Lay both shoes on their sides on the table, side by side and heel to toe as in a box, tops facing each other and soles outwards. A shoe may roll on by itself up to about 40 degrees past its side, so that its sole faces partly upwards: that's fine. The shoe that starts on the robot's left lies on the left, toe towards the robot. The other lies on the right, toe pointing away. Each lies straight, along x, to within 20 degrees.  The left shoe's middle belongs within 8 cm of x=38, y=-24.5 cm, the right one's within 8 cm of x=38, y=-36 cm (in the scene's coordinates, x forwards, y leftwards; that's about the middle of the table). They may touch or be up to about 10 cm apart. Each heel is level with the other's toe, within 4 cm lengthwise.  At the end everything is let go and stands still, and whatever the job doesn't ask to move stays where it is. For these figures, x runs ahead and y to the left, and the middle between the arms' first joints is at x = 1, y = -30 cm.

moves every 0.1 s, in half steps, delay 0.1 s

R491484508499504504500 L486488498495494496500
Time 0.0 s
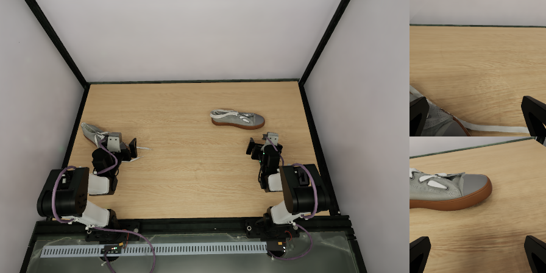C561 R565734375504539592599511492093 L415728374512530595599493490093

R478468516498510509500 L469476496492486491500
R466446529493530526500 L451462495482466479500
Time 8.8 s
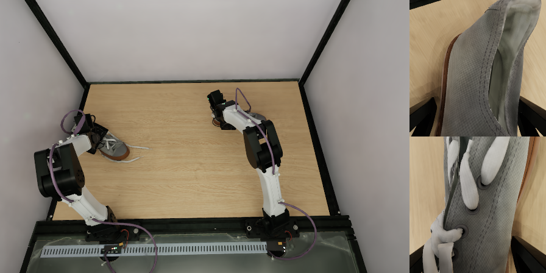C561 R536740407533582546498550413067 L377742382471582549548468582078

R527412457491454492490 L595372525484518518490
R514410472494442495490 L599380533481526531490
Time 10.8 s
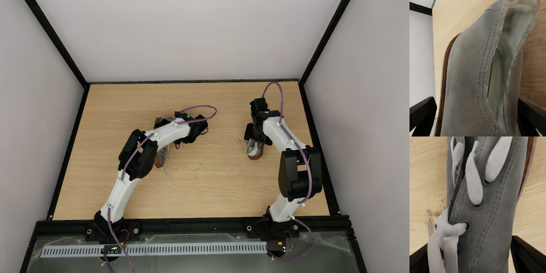C561 R560730374510596525596497473065 L454735388429553546558582496077

R475448523522484514490 L535486512507504525490
R469448532522488514490 L519486509508502521490
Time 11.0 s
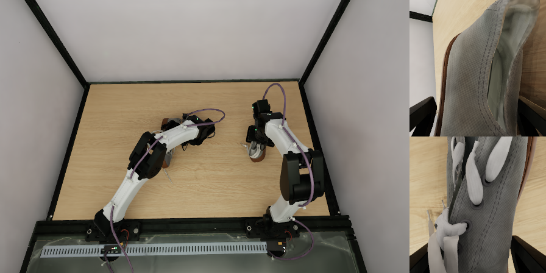C561 R561730372510597524597496476065 L460738389427549548553584494077

R470450535524492515490 L519492509508502512490
R470450535524494515490 L515498510508502509490
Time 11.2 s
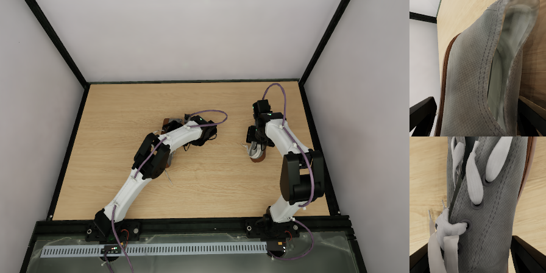C561 R561729372509597524597496478065 L460738389425546547549587494077

R471450536525494514490 L515504510509502505490
R474452536524494513490 L515504510509500502490
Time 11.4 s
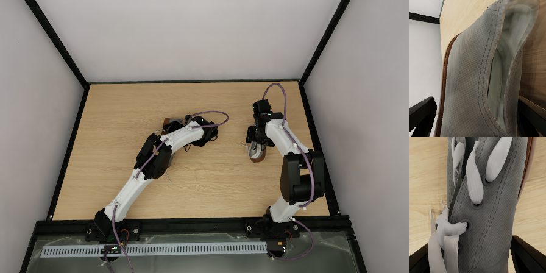C561 R561729372508597524598498478065 L461738389424544548547588494077

R478460534520496510490 L513502509508500499490
R486472528515498508490 L512502511507500498490
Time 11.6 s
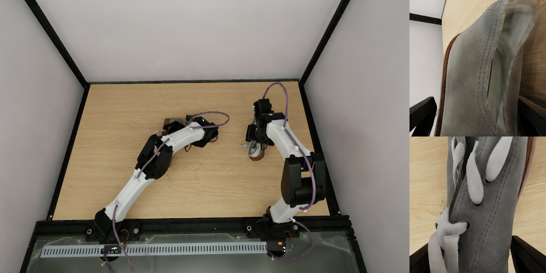C561 R559726373505596529598501479065 L461738389423542548545589494077

R492484522510500504490 L511502509505500497490
R495490514 L512502511507500495490
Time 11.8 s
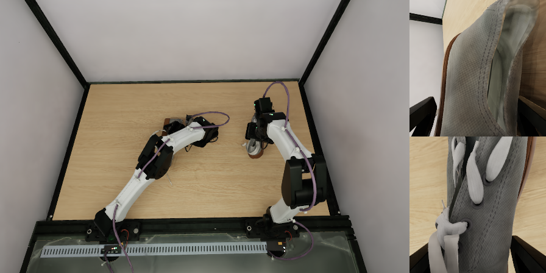C561 R558724375503595532598504480065 L461738389423542548545589494077

R499496507 L512502511507500495490
R502498504 L511502509507500495490
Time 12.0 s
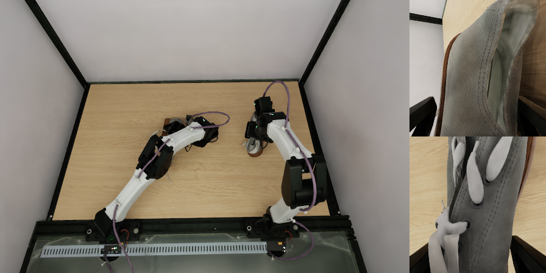C561 R558724376502594534598505480065 L461738389423542548545589494077

L508502507505502497490
L508502507505502497490
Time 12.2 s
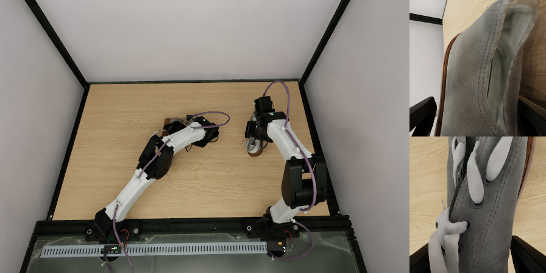C561 R558723376502594534598505480065 L461738389423542548545589495077

L508500507505502497490
L506500505
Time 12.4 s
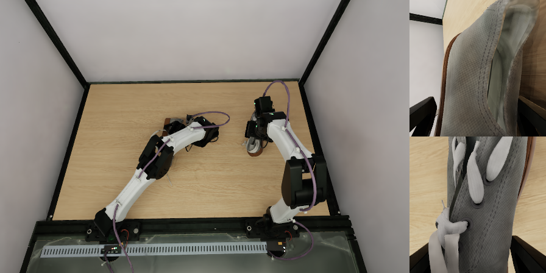C561 R558723376502594534598505480065 L461738389423542548545589495077

L505500504
hold
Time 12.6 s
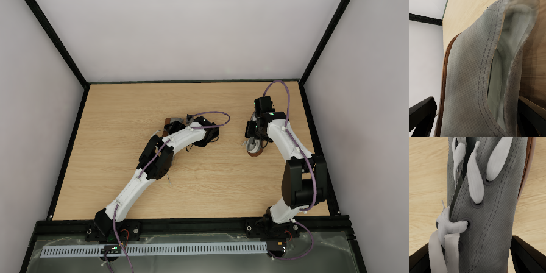C561 R558723376502594534598505480065 L462738390423542549546589496077

hold
L509502502
L514504499501500496490
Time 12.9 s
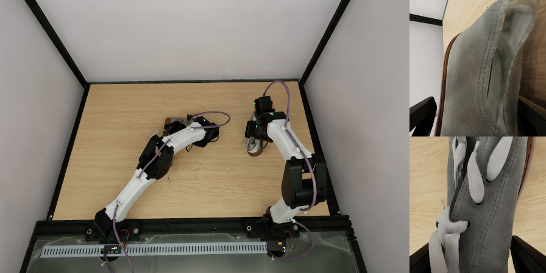C561 R558723376502594534598505480065 L462738390423542549546589496077

L521502497501500493514
L531502495501498490507
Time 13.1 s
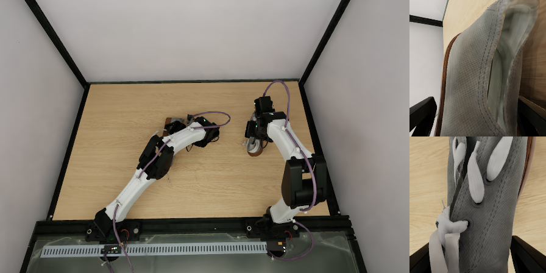C561 R558723376502594534598505480065 L462738390424541549545589496077

L540502490502498483512
L540506482497496482500
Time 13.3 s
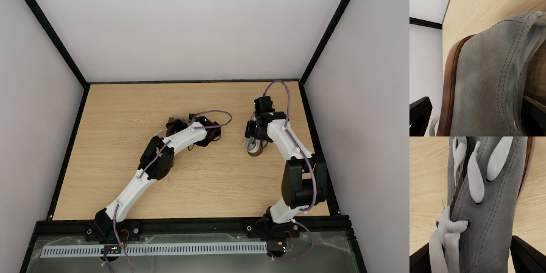C561 R558723376502594534598505480065 L466738391426543552549587498086

L528502474490496484507
L525502474490494478500
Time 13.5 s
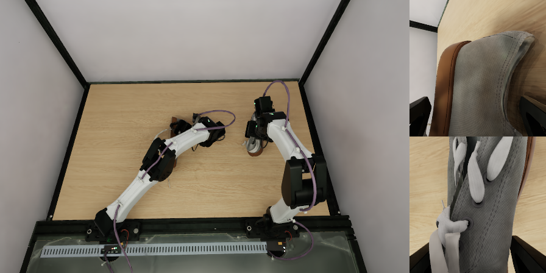C561 R558723376503594534598505480065 L471738391429546554554584499089

L522492472488494474500
L524482470488494468500
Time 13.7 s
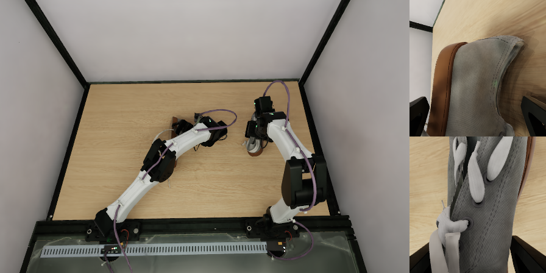C561 R558723376503594534598505480065 L473738391431548554557582500092

L524460463489494458500
L525440456488496450500
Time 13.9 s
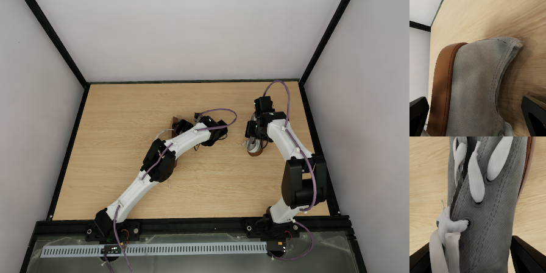C561 R558723376503594534598505480064 L474737391433551554561580500093

R484500497498498499490 L514418451488498444500
R471498493 L502400452491498444500
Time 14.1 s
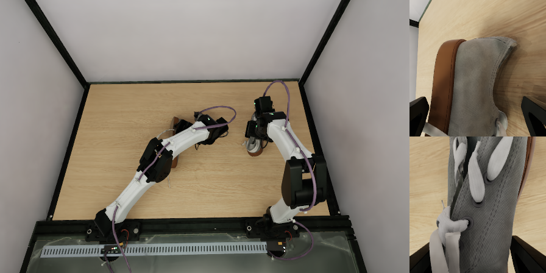C561 R558723376503594534598505480064 L476735388439560552570571499093

R444498488495498485490 L479386457493498444500
R424498481492498472490 L462382461495498442500
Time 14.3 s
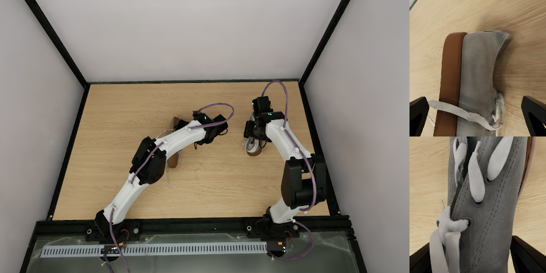C561 R556723376503594535598504481064 L478730385448568552579562497093

R410502475488498453490 L429398462496498441500
R413514469483500437490 L407412466495498439500
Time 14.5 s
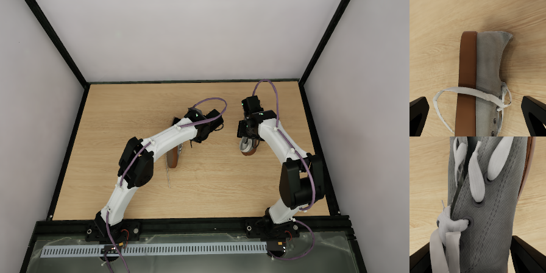C561 R547721376507593536599499484064 L476721382458575552586550497093

R429526462480504426490 L390432468496500435500
R448528460479506418490 L388444471497502431500
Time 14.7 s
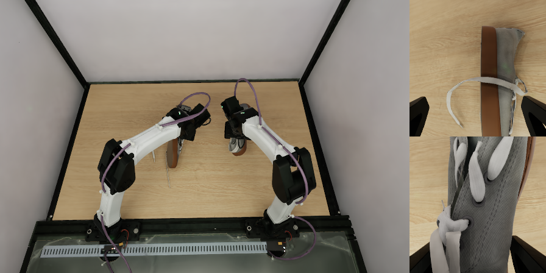C561 R536721375516592535599488489064 L467716379468580550593538499093

R467526458480508416490 L386460472498504429500
R482520457483508416490 L388468473498506426500
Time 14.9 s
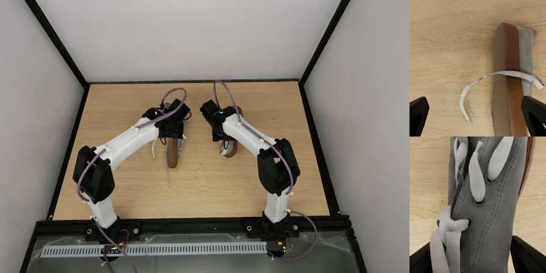C561 R526723374528590533596473491064 L457712377480584550597522501093

R492520458486508422490 L404476479500510431500
R496518459487506427490 L416482480500512436500
